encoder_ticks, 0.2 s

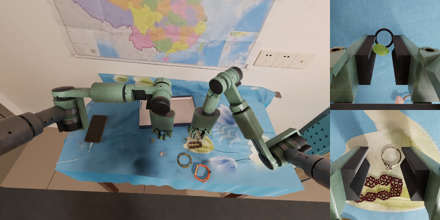R joints 136 -92 -105 -86 23 124 42, 480 -158 16, 1 1 -100, -3 -100 -1, 32. L joints 23 98 -18 -76 -61 93 -78, 469 15 16, 0 0 -100, -22 -98 0, 17. Torso joints 572. Base. Head 0 52. Camera 106 0 690, 61 1 -79, 4 -100 2
3594,998,857,1064,2307,3461,2531,32,2315,3168,1842,1184,1351,3104,1155,17,572,0,0,2048,2048,2639

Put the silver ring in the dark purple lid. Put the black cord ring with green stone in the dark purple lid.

3591,1002,856,1064,2307,3460,2529,33,2315,3168,1842,1184,1351,3104,1155,4,572,0,0,2048,2048,2638
